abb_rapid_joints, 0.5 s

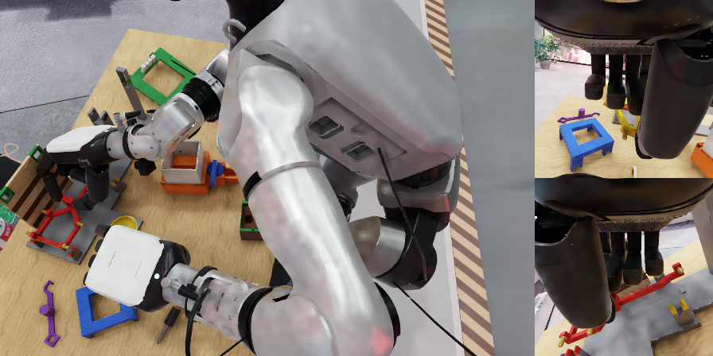R joints -76 -4 48 18 -16 59 -35, 353 113 244, 24 60 -76, 97 -22 13, 21, tips 6 94 209, -10 162 199, -14 79 131, -32 79 122, -51 87 115. L joints 19 61 2 -25 29 -3 43, 175 195 291, 10 -60 -80, -94 21 -28, 59, tips -53 -79 191, -71 -190 183, -50 -79 119, -66 -78 108, -83 -83 96. Camera -54 359 879, 8 -48 -87, -99 -17 0
T_ROB_R: MoveAbsJ [-75.8,-3.8,47.7,18.0,-15.7,58.9,-35.0], vmax, fine, tool0;
T_ROB_R: g_MoveTo 20.8;
T_ROB_R: Set_thumb [5.7,93.6,209.4];
T_ROB_R: Set_index [-9.6,161.6,198.9];
T_ROB_R: Set_middle [-14.3,78.6,131.0];
T_ROB_R: Set_ring [-31.7,79.4,121.7];
T_ROB_R: Set_little [-51.4,87.1,115.2];
T_ROB_L: MoveAbsJ [19.2,60.7,2.2,-24.7,29.4,-2.7,42.7], vmax, fine, tool0;
T_ROB_L: g_MoveTo 58.6;
T_ROB_L: Set_thumb [-52.6,-79.4,190.6];
T_ROB_L: Set_index [-71.0,-190.1,183.4];
T_ROB_L: Set_middle [-49.7,-79.2,119.1];
T_ROB_L: Set_ring [-65.6,-78.5,108.0];
T_ROB_L: Set_little [-83.3,-83.3,95.8];

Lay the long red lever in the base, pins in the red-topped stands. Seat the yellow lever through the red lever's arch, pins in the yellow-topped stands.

T_ROB_R: MoveAbsJ [-75.6,-2.6,46.9,24.7,-15.3,53.0,-37.0], vmax, fine, tool0;
T_ROB_R: g_MoveTo 0.0;
T_ROB_R: Set_thumb [5.8,92.9,209.2];
T_ROB_R: Set_index [-9.5,161.0,198.8];
T_ROB_L: g_MoveTo 37.3;
T_ROB_L: Set_thumb [-52.4,-78.6,190.3];
T_ROB_L: Set_index [-71.0,-189.8,183.4];
